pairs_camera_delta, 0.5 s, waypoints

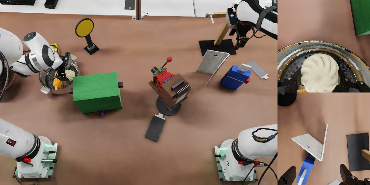R 481 -256 980, -1 44 90, 1 -90 44, 90. L -438 -107 1199, 20 43 88, 0 90 -43, 68. Camera 1105, 1 -42 -91

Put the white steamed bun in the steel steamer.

R: position x=-19 y=+27 z=+20 rotation rx=+1.7 ry=-7.6 rz=-15.8 | L: position x=-2 y=+5 z=+31 rotation rx=+1.1 ry=+0.4 rz=-0.1 grip=-40
